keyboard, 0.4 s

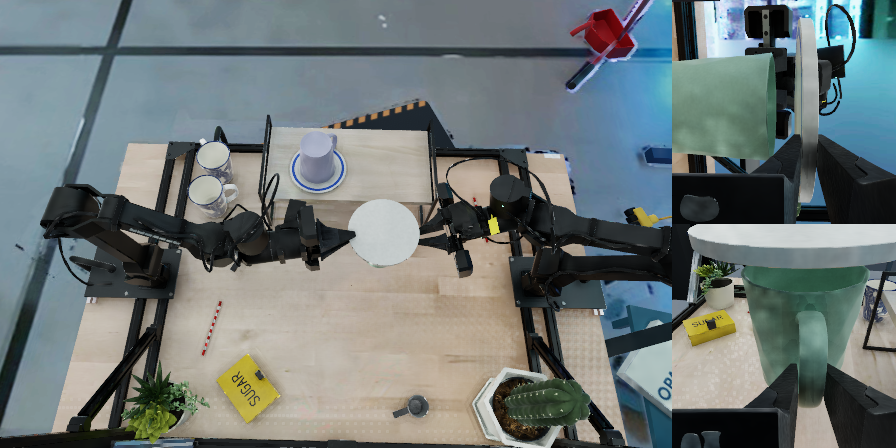R 164 794 317, -95 28 -14, -14 0 99, 12. L 27 734 295, 99 0 14, 0 -100 -1, 7. Camera 1026, 0 92 40, 100 0 0

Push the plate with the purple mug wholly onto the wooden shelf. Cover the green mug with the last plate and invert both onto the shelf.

R> x12 L> a1 f17 w1 x7
